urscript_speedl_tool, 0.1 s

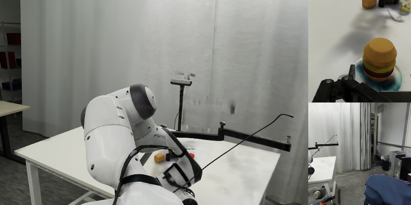R 79 715 1070, -12 42 90, 99 0 12, 88. Camera 753, 0 25 97, 100 0 0

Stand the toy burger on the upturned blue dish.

speedl(in_tool([-0.007, 0.002, -0.043, 0.00, 0.06, 0.00]), a=5)
rq_move(0)
